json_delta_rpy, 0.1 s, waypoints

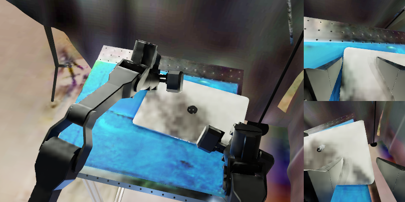R 607 105 31, 71 40 -58, 30 -92 -26, 68. L 662 390 27, 73 5 -68, 30 -92 25, 69. Camera 146 2 762, 47 39 -79, 63 -78 -1

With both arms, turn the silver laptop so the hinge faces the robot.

{"right": {"position": {"x": -5.9, "y": 13.2, "z": -1.1}, "rotation": {"roll": 0.1, "pitch": -0.2, "yaw": 0.2}, "grip": 0.80}, "left": {"position": {"x": 2.0, "y": -6.2, "z": 0.3}, "grip": 0.79}}
